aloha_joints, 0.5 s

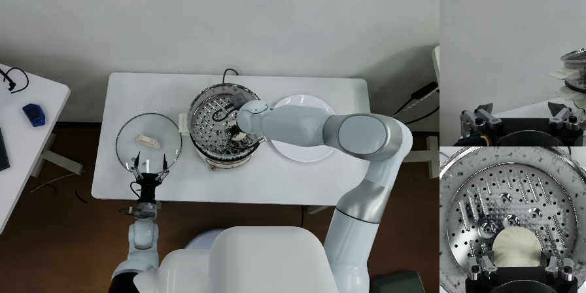R joints 57 76 -111 94 151 -29 23, 519 -28 209, 22 13 -97, 49 -87 0, 70. L joints 96 -84 -40 -112 5 -10 5, 433 284 186, 100 -1 -7, -2 -97 -25, 90. Camera 76 22 1345, 32 1 -95, 2 -100 -1
[1.676, -1.466, -0.697, -1.948, 0.091, -0.183, 0.088, 1.00, 0.988, 1.328, -1.943, 1.646, 2.638, -0.500, 0.405, 0.78]

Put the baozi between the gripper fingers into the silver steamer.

[1.676, -1.466, -0.697, -1.948, 0.091, -0.183, 0.088, 1.00, 0.883, 1.324, -1.895, 1.610, 2.589, -0.481, 0.447, 0.75]
